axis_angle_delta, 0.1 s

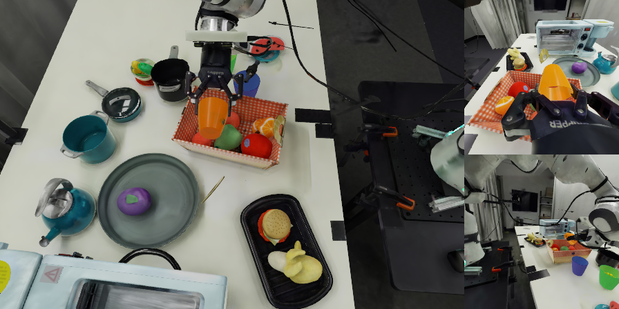R 622 -68 134, 1 88 -47, 100 -1 -1, 76. Camera 551 354 739, 3 -46 -89, -100 -6 0

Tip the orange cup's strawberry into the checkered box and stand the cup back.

position: 1.0 -1.5 -1.0; rotation: 1.00 -0.04 -0.04 10.4; gripper: 3.6
